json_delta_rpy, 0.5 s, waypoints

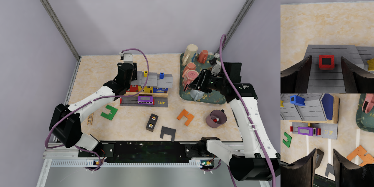R 283 -228 249, 66 40 -64, -1 -84 -54, 28. L 416 108 213, 94 -5 -35, -5 -100 2, 50. Camera -110 21 863, 50 3 -87, 0 -100 -3

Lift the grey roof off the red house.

{"right": {"position": {"x": -0.4, "y": 0.3, "z": -2.1}, "rotation": {"roll": 0.1, "pitch": 0.3, "yaw": 0.0}, "grip": 0.31}, "left": {"position": {"x": -0.1, "y": 0.9, "z": -10.0}, "rotation": {"roll": 1.0, "pitch": 1.5, "yaw": 0.0}}}
